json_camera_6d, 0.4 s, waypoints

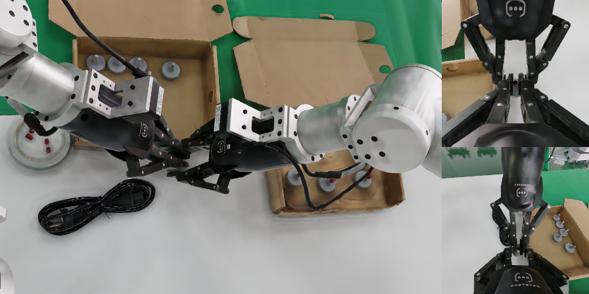R -65 27 826, -71 18 68, 8 -94 33, 31. L -64 18 800, 49 32 81, -8 94 -33, 8. Camera 865, 26 -30 -92
{"right": {"position": [-0.065, 0.027, 0.826], "rotation": [-0.702, -0.286, -0.652, 0.079, -0.941, 0.328], "gripper": 0.031}, "left": {"position": [-0.064, 0.018, 0.800], "rotation": [0.866, -0.102, -0.490, -0.076, 0.941, -0.330], "gripper": 0.008}}

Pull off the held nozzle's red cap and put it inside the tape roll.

{"right": {"position": [-0.059, 0.022, 0.828], "rotation": [-0.701, -0.286, -0.654, 0.079, -0.942, 0.328], "gripper": 0.000}, "left": {"position": [-0.074, 0.009, 0.773], "rotation": [0.865, -0.106, -0.491, -0.072, 0.941, -0.329], "gripper": 0.000}}
